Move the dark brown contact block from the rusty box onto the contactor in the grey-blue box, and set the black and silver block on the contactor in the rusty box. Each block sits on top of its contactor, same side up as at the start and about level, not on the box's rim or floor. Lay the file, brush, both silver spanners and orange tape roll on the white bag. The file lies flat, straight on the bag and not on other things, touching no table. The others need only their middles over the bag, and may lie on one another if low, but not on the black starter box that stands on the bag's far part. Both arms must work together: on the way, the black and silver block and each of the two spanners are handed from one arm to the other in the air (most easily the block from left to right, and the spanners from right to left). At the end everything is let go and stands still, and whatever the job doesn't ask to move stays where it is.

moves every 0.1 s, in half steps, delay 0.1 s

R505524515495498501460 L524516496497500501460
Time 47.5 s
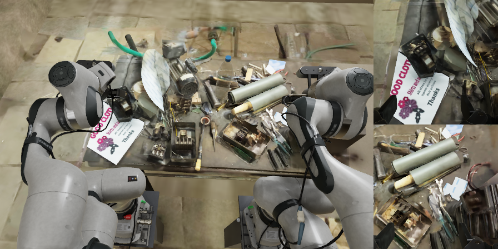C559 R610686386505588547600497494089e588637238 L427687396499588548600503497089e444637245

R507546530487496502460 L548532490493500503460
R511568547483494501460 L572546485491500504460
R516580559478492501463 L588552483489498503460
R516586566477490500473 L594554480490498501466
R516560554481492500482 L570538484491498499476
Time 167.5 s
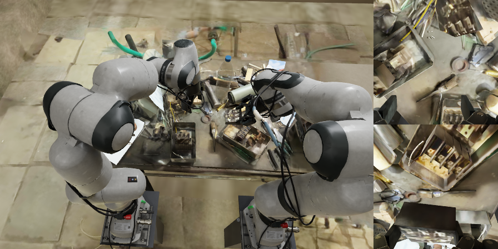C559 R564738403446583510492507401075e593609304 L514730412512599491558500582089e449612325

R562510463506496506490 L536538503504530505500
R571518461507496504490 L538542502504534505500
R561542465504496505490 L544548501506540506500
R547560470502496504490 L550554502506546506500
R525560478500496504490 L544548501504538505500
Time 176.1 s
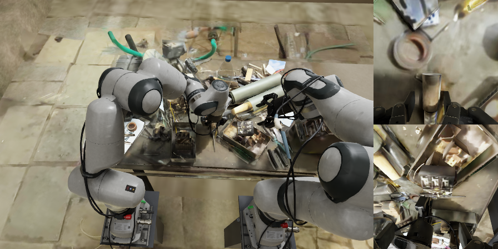C559 R582726397444581513494512401089e597610288 L539778410500600501600500506045e462636362

R505496503 L505500503
R505498503 L503500502
hold
hold
hold
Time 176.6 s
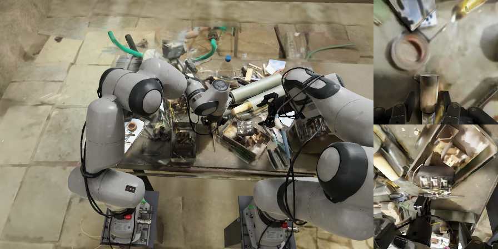C559 R583726397444582512494511401089e596610288 L540778411500600501600500506045e462636363

hold
hold
R499504502
R499504502
hold
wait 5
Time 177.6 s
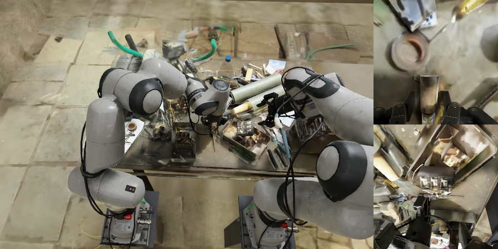C559 R583726397444582512494510401089e596610288 L539778411500600501600500506045e462636363

hold
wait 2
L500500500500500500460
L498500499500500500460
L500500500500500500460
L500500500500500500469
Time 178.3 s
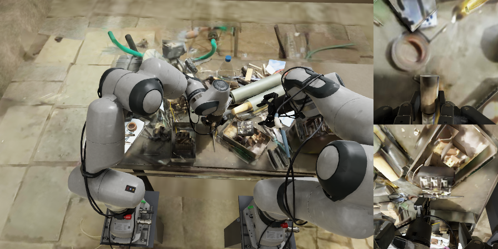C559 R583726397444582512494510401089e596609289 L539778411500600501600500506028e462636363

L498500499500500500477
L498500499500500500478
L498500499500500500478
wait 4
L498468499
L500438500
L498388499
L498348496
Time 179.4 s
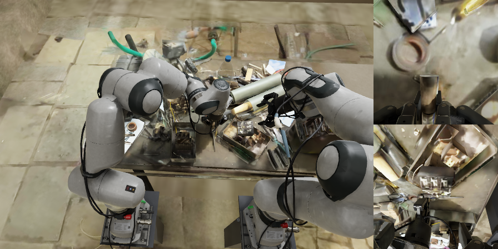C559 R583726397444582512494510401089e596609289 L540776411499600501600501506023e461635361

L487322494
L481360493
L471364490
L439380484
L409384480497504498490
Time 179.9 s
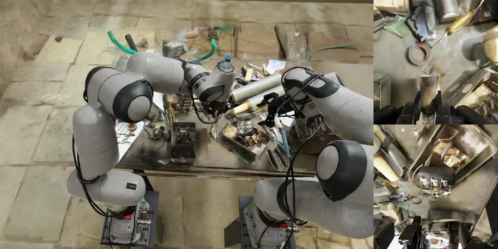C559 R583726397444582512494510401089e596609289 L540750413499600502600501508023e456624350

L386412480
L373442479
L373468474500502500490
L401484470
L406492473
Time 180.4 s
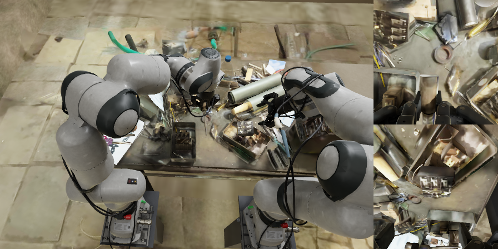C559 R583726397444582512494510401089e596609289 L523737414499600501600501508023e451615336

L409496477
L399498481502502497490
L414498487
L408496489
L406496489
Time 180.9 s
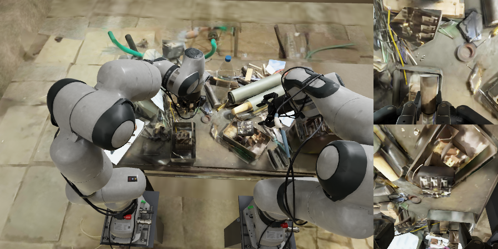C559 R583726397444582512494510401089e596609289 L508737412498600499600502509023e449612326

L399496490503500495490
L415496490
L412498491505500496490
L410500490505502496490
L401500489505502496490
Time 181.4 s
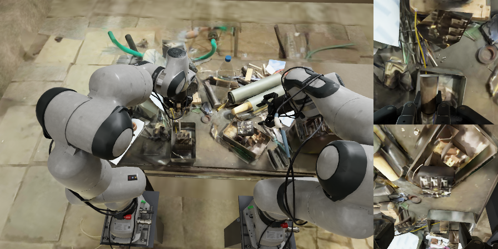C559 R583726397444582512494510401089e596609289 L492736412498600499600502510023e448610319

L416500488505500496490
L413502489505500496490
L412504486505500496490
L405508487505502496490
L420506489505502496490
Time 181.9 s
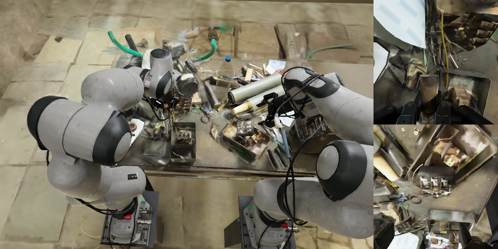C559 R583726397444582512494510401089e596609289 L477737411498600499599503511023e447609314

L417508487506502494490
L415510486506500494490
L406514485506500494490
L421512484505500496490
L419514486505500496490
